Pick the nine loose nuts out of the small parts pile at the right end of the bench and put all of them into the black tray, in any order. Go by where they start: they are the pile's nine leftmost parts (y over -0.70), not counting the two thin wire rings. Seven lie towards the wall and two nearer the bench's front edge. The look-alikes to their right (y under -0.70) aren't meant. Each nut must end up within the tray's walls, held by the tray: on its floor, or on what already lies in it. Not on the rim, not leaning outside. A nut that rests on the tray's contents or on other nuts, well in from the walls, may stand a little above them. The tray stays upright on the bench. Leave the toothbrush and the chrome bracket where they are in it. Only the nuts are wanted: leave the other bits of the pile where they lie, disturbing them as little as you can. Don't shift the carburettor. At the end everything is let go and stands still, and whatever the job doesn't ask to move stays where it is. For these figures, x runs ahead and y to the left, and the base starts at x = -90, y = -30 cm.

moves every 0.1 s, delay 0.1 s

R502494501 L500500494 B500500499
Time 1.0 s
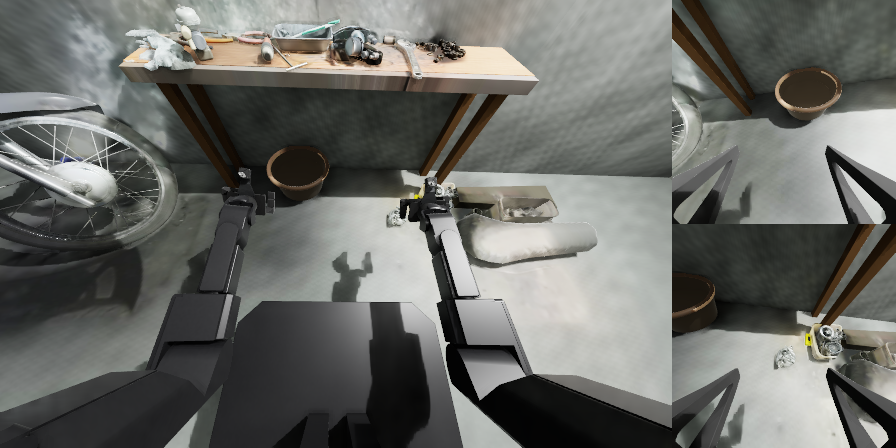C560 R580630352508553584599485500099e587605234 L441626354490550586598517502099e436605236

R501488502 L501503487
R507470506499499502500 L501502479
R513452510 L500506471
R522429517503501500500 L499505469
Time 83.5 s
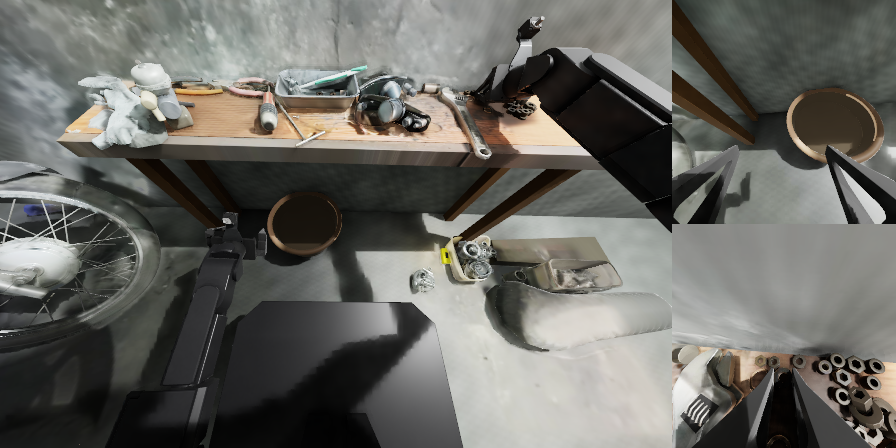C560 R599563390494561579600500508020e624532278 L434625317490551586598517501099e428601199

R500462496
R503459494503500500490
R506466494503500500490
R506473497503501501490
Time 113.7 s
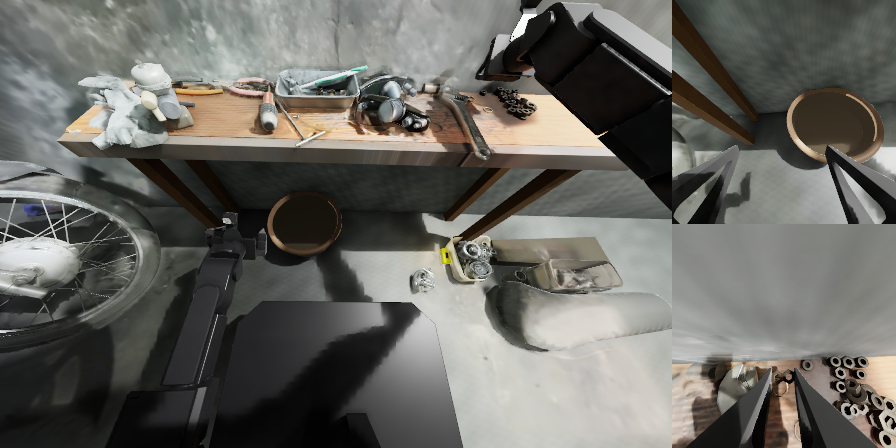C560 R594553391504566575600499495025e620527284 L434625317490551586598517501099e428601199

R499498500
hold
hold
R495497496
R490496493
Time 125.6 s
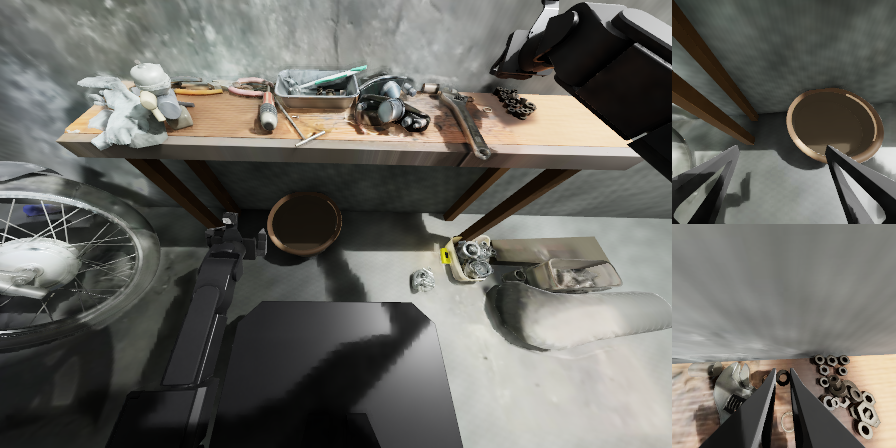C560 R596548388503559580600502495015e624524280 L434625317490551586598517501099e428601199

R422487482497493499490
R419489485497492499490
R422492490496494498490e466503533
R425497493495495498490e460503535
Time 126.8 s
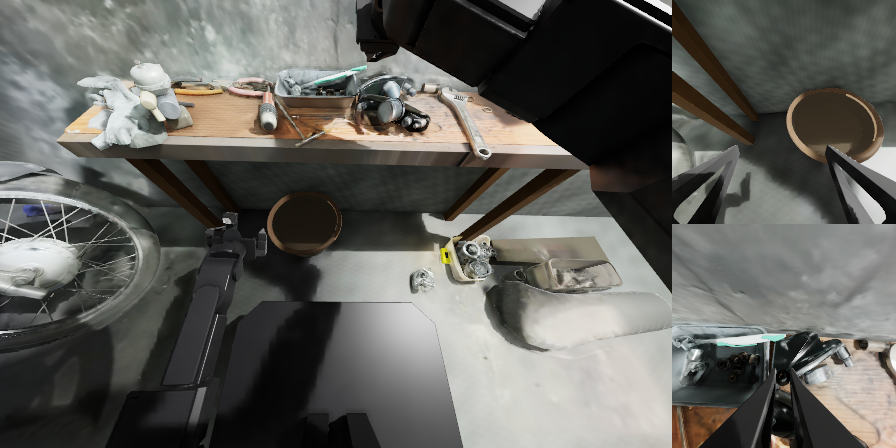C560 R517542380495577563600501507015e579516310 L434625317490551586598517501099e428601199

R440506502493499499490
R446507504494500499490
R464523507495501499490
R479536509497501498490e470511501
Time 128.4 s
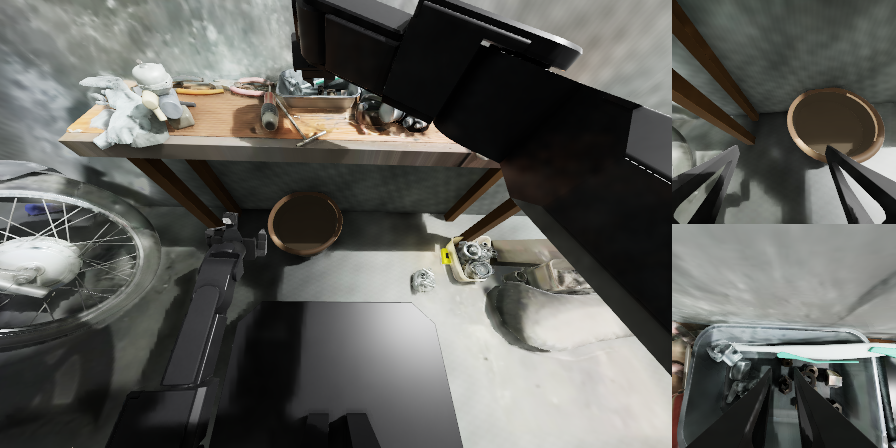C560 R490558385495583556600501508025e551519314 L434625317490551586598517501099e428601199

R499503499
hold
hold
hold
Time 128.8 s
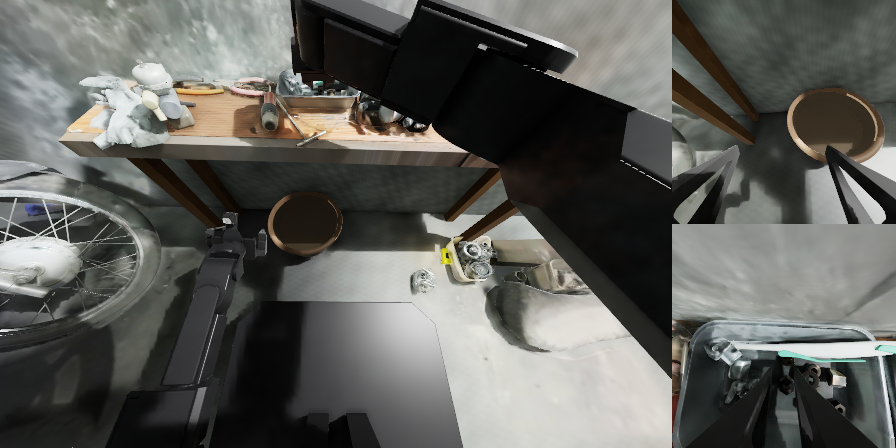C560 R490559384495583555600501508025e551520314 L434625317490551586598517501099e428601199

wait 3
R501494500
R501489500
R500473498
R500459497503500500500
R500447486509500501540
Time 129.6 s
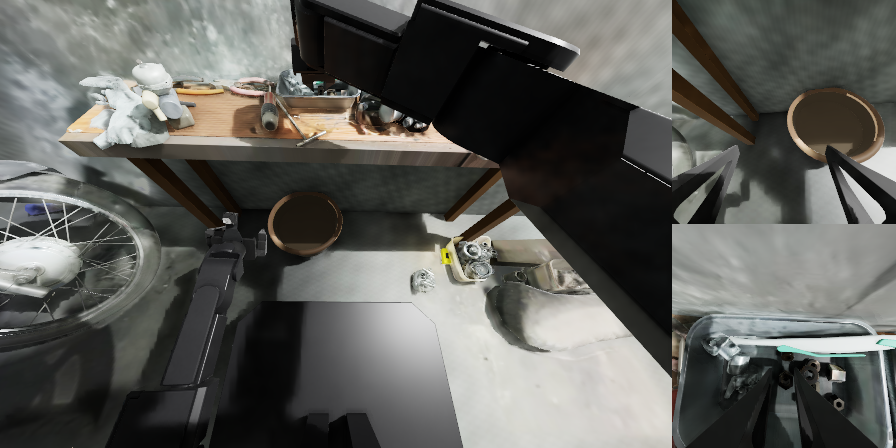C560 R490559383496585552600500508025e551519314 L434625317490551586598517501099e428601199

R500449473513500501540
R500466467512498500540
R501477469511497500540
R501483477508497500531
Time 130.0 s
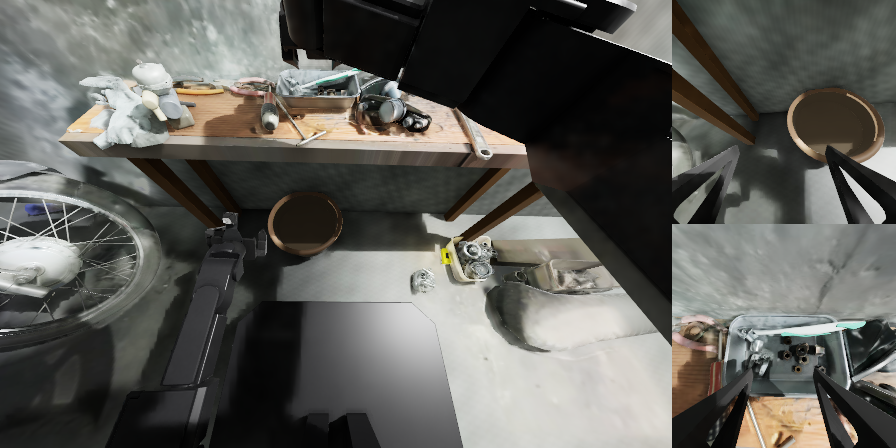C560 R489544375497578562600501504069e554512314 L434625318490551586598517501099e428601199

R502486485506498500515e509485499
R504486496504500500500e506485499
R505487499
R506489502
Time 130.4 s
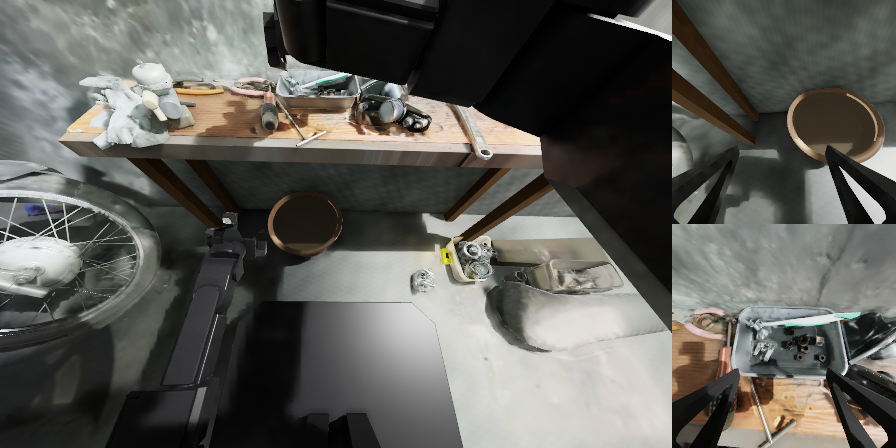C560 R488542368496574567600500506099e556510314 L434625318490551586598517501099e428601199

R506490502
R505490502
R506490502
R504492502
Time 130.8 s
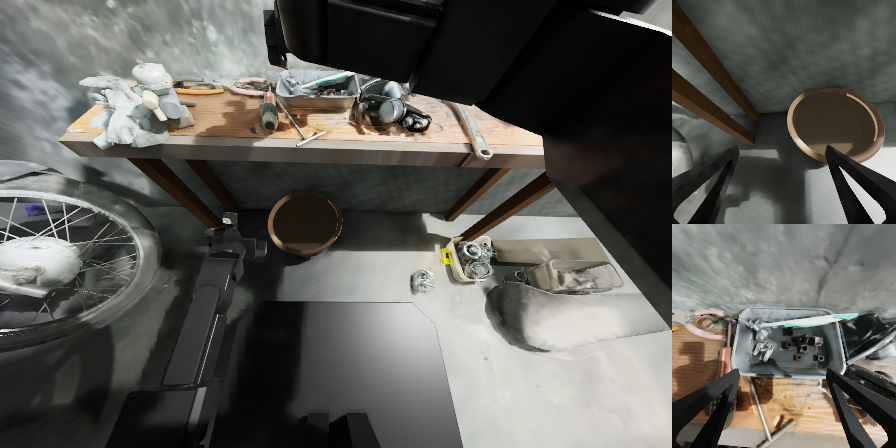C560 R489541368496574567600500506099e556509314 L434625318490551586598517501099e428601199

R502496501
hold
hold
hold
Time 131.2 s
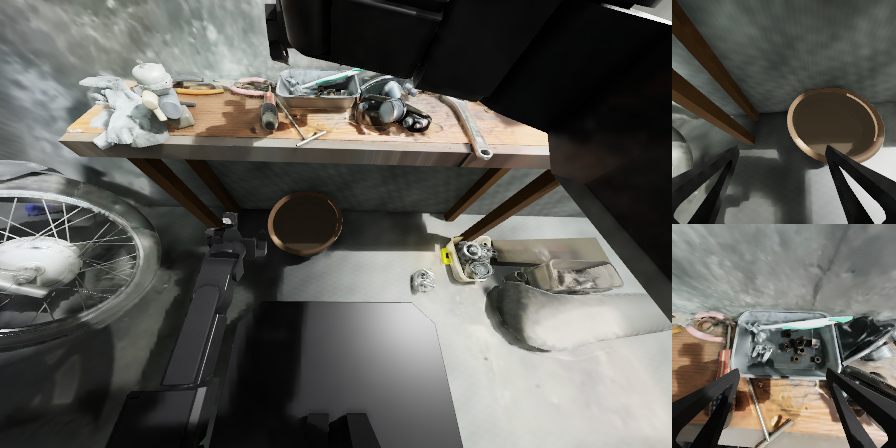C560 R490540368496573568600500506099e557508314 L434625318490551586598517501099e428601199

hold
hold
hold
hold
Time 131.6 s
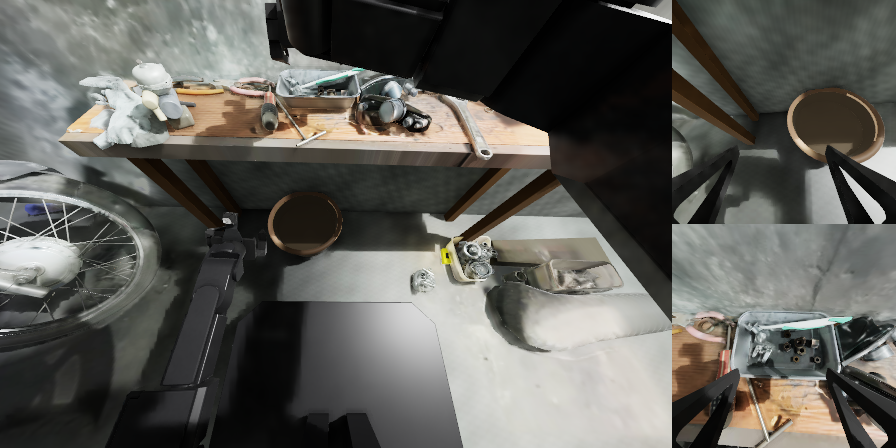C560 R490540368496573568600500506099e557508314 L434625318490551586598517501099e428601199

hold
hold
hold
hold
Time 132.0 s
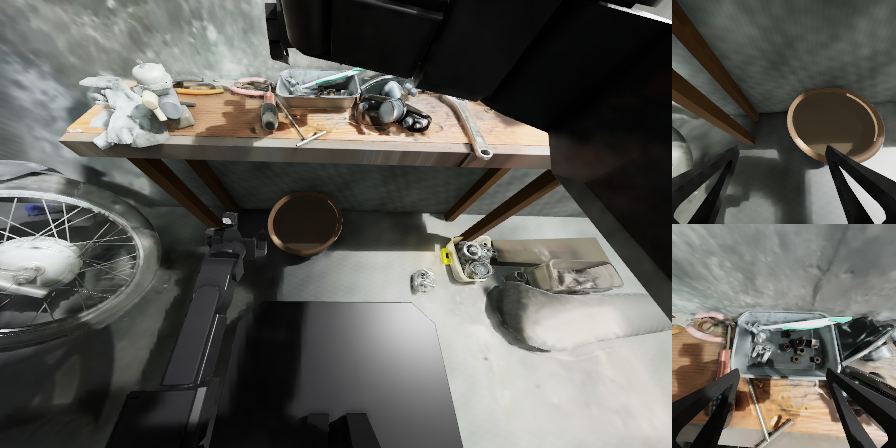C560 R490540368496573568600500506099e557508314 L434625318490551586598517501099e428601199

hold
hold
hold
hold
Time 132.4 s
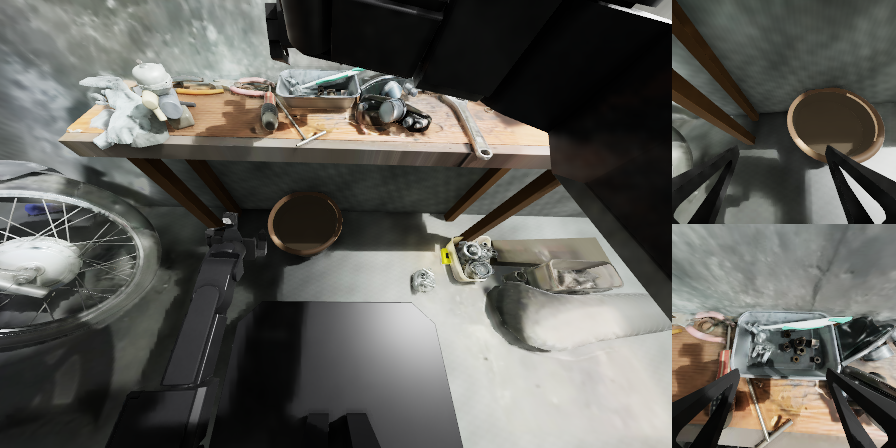C560 R490540368496573568600500506099e557508314 L434625318490551586598517501099e428601199

done
